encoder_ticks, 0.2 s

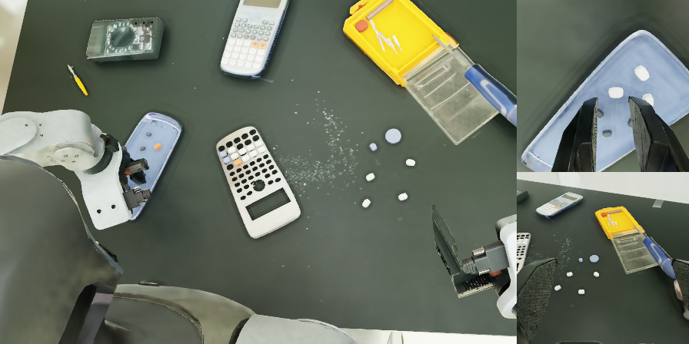R joints 21 -20 -68 -37 30 43 72, 171 -278 162, 89 36 -27, 37 -93 -2, 82. L joints -78 74 -90 -9 18 -24 -61, 227 175 16, 0 1 -100, -35 94 1, 22. Camera 10 -214 702, 32 27 -91, 9 -96 -25
2292,1822,1279,1623,2388,2537,2869,82,1162,2885,1018,1944,2252,1776,1356,22

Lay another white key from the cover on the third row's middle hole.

2292,1822,1279,1623,2388,2537,2869,82,1166,2886,1017,1942,2254,1779,1358,22
